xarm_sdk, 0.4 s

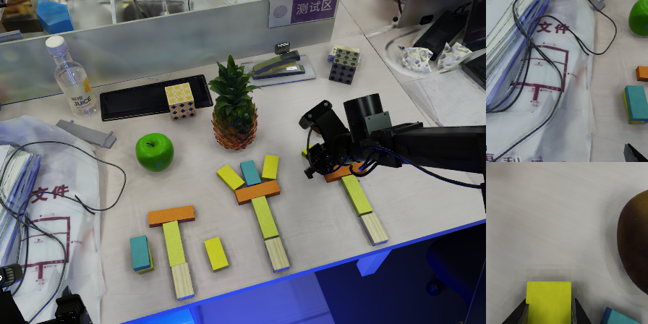R 463 -235 16, 58 28 -77, 43 -90 -1, 28. L 234 285 164, 82 1 -57, 1 -100 0, 87. Camera 3 52 720, 56 -15 -82, -27 -96 0
right.set_servo_cartesian([463.0, -235.2, 16.3, -179.4, -39.8, 25.0])
right.set_gripper_position(275)
left.set_servo_cartesian([233.8, 284.7, 163.9, -179.7, -54.9, 0.1])
left.set_gripper_position(844)

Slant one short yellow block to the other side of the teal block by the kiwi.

right.set_servo_cartesian([463.0, -235.2, 16.1, -179.3, -39.8, 25.0])
right.set_gripper_position(421)
left.set_servo_cartesian([245.6, 257.3, 151.0, -180.1, -51.3, 0.5])
left.set_gripper_position(442)
